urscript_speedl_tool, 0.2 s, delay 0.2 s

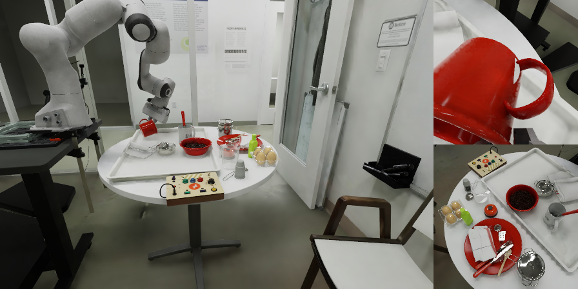R -399 348 1275, -42 87 -27, -76 -18 62, 7. Camera 441, 0 35 94, 100 0 0

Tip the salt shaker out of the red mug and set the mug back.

speedl(in_tool([-0.033, -0.014, 0.001, -0.46, 0.57, -0.16]), a=5)
rq_move(255)
